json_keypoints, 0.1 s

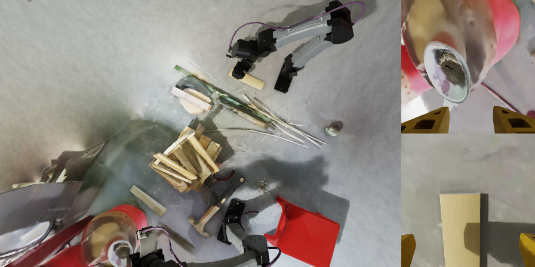R 245 -311 63, 27 0 -96, -8 -100 -2, 86. L 307 569 291, 52 29 -80, -71 -38 -60, 33. Camera 233 219 1007, 6 -15 -99, -92 -39 0
{"right": {"points": [213.2, -310.7, 178.9, 249.4, -258.2, 64.2, 240.6, -363.8, 62.1]}, "left": {"points": [244.6, 534.1, 387.0, 288.4, 558.5, 274.8, 326.2, 578.6, 306.5]}}

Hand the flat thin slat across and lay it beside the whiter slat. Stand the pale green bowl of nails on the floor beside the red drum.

{"right": {"points": [210.4, -312.1, 183.2, 243.2, -251.2, 71.5, 237.2, -357.7, 62.9]}, "left": {"points": [251.6, 537.1, 392.1, 301.1, 565.6, 283.3, 336.8, 584.9, 317.6]}}
